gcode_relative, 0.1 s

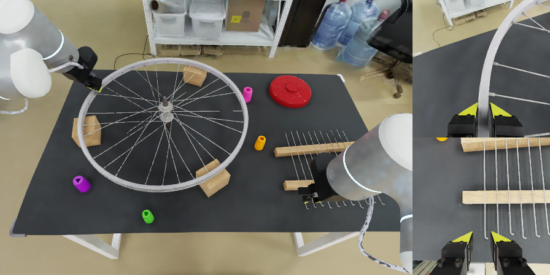R 380 -309 76, 11 1 -99, 3 -100 -1, 24. L 797 388 84, 32 -13 -94, -39 -92 0, 14. Camera 150 15 722, 56 -4 -83, -1 -100 4

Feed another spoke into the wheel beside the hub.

T1 G91 G1 X-0.9 Y-2.0 Z-0.8 A0.0 B0.0 C0.0 S24.5
T2 G91 G1 X0.0 Y0.0 Z0.0 A0.0 B0.0 C0.0 S0.0
